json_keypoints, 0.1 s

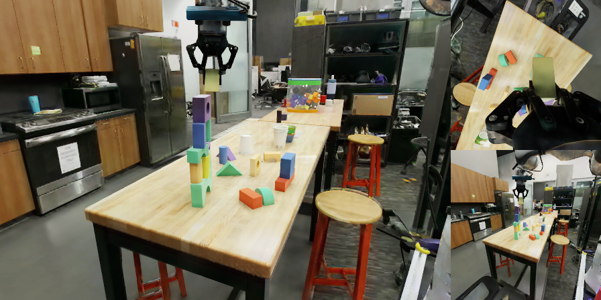R 598 15 384, 6 -3 -100, 75 66 3, 37. Camera 88 580 424, 61 -74 -30, -77 -63 -1
{"arm": {"points": [591.3, 18.6, 503.5, 576.6, -3.4, 383.0, 619.7, 34.3, 384.5]}}

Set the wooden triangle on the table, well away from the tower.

{"arm": {"points": [542.3, 25.0, 470.0, 544.8, 14.5, 350.1, 558.2, 29.3, 350.7]}}
